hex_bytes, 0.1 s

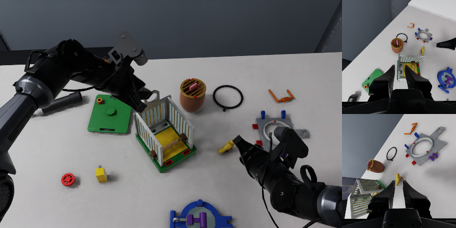R 187 631 345, -11 62 78, 67 62 -40, 20. L -65 528 452, 55 75 37, 55 0 -83, 25. Camera 719, 0 81 59, 100 0 0

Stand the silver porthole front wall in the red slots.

87380481B82D841798C9B7FC801802800800800C04
